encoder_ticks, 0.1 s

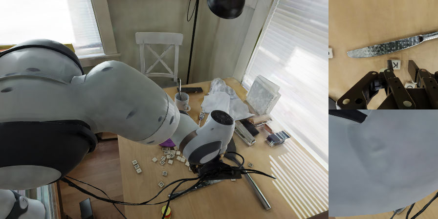R joints -26 47 13 -99 -20 143 -64, 640 -156 28, -1 -2 -100, -90 44 -1, 33. Camera 325 -344 723, 37 61 -70, 86 -51 1
1757,2583,2196,927,1820,3678,1325,33

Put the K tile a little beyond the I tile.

1751,2613,2203,955,1831,3679,1314,33
